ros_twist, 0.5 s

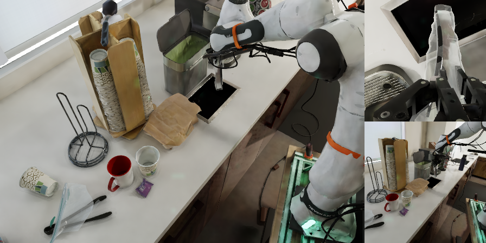R 509 -457 198, 17 -18 -97, 71 70 -1, 19. Camera 278 530 1026, 23 -57 -79, -93 -38 0

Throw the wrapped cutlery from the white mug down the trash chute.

twist: {linear: {x: -0.012, y: -0.027, z: -0.012}, angular: {x: 0.00, y: 0.00, z: 0.00}}
gripper: {position: 0.000}
